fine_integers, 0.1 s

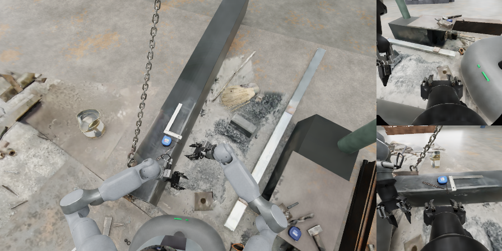R 568 29 334, 20 65 -73, 96 -30 0, 64. L 384 9 267, -1 -63 -78, -100 7 -5, 54. Camera 150 -38 1524, 44 7 -89, 15 -99 0
56778,2932,33431,-20763,-15299,-8153,6401,38423,907,26697,17576,-19122,6685,5410

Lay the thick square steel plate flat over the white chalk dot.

55191,449,32543,-20956,-15263,-7948,6355,38316,13,25534,17216,-19570,6423,5472
